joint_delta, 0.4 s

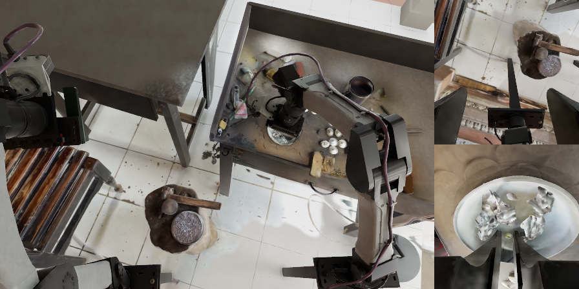R joints 18 130 100 -57 -5 -49, 406 -187 16, 3 11 -99, 93 -38 -1, 13. L joints 12 85 111 -87 6 9, 274 356 324, 49 0 -87, 3 -100 1, 87. Camera 17 58 839, 40 -2 -91, -4 -100 0

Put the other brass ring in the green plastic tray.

R500504503497504501491
